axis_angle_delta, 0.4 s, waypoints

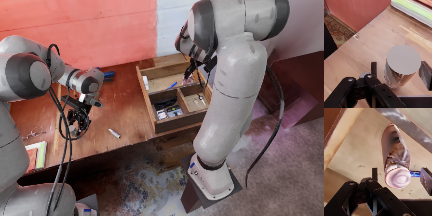R 493 -464 133, 21 13 -97, -50 87 1, 62. L 408 250 61, -44 63 -64, 82 57 0, 61. Camera -199 0 857, 57 -23 -79, -38 -92 0

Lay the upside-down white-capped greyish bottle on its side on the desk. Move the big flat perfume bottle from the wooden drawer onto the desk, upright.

right position: 0.2 -0.1 -2.4; rotation: 0.33 -0.94 -0.02 0.3; gripper: 2.2
left position: -0.1 0.3 -0.4; rotation: 0.41 0.57 -0.71 0.6; gripper: 1.6
